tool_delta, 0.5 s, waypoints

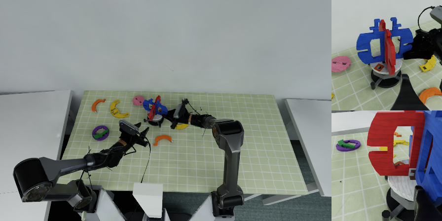R 15 860 547, -90 26 35, 36 0 93, 15. L -89 769 415, 51 33 79, 84 1 -54, 39. Camera 944, 2 83 55, 100 -2 0

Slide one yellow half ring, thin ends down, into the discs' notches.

R508491432487498505499 L444347544506438519487
